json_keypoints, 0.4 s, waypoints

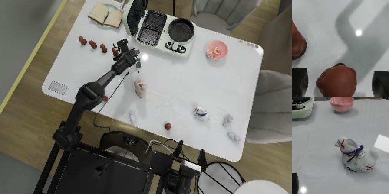R 178 -295 199, 95 -2 -31, -2 -100 0, 83. L 574 200 47, 46 35 -81, 63 -78 2, 55. Camera 177 -74 944, 20 7 -98, 34 -94 0
{"right": {"points": [64.2, -292.5, 236.0, 179.5, -243.8, 198.8, 177.0, -346.8, 198.7]}, "left": {"points": [518.2, 158.2, 144.4, 597.2, 171.4, 47.5, 550.1, 229.6, 46.0]}}

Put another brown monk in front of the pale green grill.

{"right": {"points": [67.7, -289.8, 231.8, 180.6, -248.2, 191.8, 181.0, -330.2, 191.7]}, "left": {"points": [512.0, 154.9, 154.8, 591.4, 168.1, 58.1, 543.3, 226.9, 56.4]}}
